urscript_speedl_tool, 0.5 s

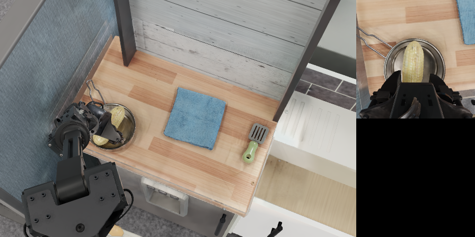R -139 811 329, 18 95 27, 87 -2 -49, 46. Camera 850, 0 92 40, 100 0 0

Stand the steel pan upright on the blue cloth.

speedl(in_tool([0.033, 0.093, -0.030, 0.02, -0.69, -0.03]), a=5)
rq_move(138)
